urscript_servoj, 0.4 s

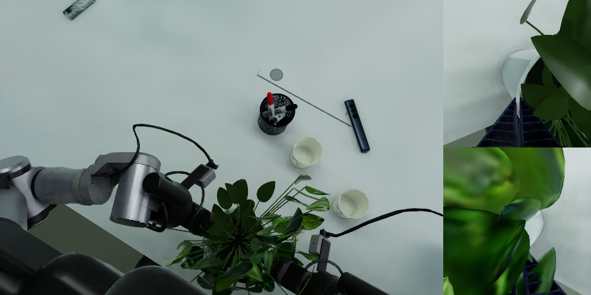R joints -2 -64 23 -130 -81 58 -55, 207 -122 120, 8 64 -77, 0 -77 -64, 10. L joints -18 39 -37 -137 47 86 24, 207 29 123, 9 -47 -88, 0 -88 47, 7. Camera 199 -11 1032, 20 12 -97, 52 -86 0
servoj([-0.0345, -1.1115, 0.3965, -2.2637, -1.4070, 1.0067, -0.9613]) # right
rq_move(229) # right
servoj([-0.3095, 0.6724, -0.6429, -2.3972, 0.8191, 1.5092, 0.4215]) # left
rq_move(239) # left

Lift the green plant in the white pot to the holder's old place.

servoj([-0.0384, -1.1463, 0.3572, -2.3196, -1.4406, 1.0263, -0.9041]) # right
rq_move(255) # right
servoj([-0.3510, 0.6741, -0.6059, -2.4477, 0.8772, 1.5830, 0.3641]) # left
rq_move(255) # left
